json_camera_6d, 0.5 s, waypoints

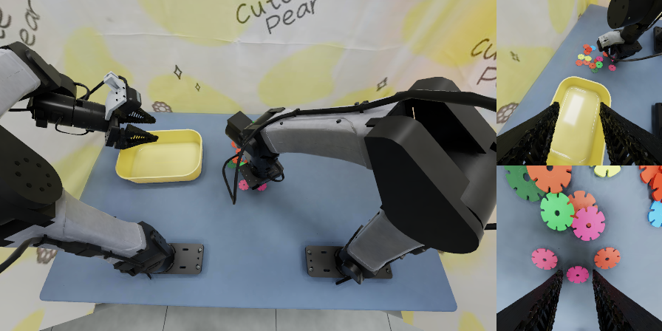R 35 47 583, 0 45 89, 87 -43 21, 44. L -241 -91 483, 71 9 69, 32 84 -44, 59. Camera 561, -1 -45 -89
{"right": {"position": [0.035, 0.047, 0.583], "rotation": [-0.485, -0.780, 0.395, 0.875, -0.435, 0.215], "gripper": 0.044}, "left": {"position": [-0.241, -0.091, 0.483], "rotation": [0.623, -0.539, -0.567, 0.322, 0.837, -0.442], "gripper": 0.059}}

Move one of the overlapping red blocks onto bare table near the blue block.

{"right": {"position": [0.057, -0.053, 0.608], "rotation": [-0.801, -0.500, 0.330, 0.597, -0.707, 0.378], "gripper": 0.050}, "left": {"position": [-0.241, -0.091, 0.483], "rotation": [0.622, -0.539, -0.568, 0.321, 0.837, -0.442], "gripper": 0.059}}
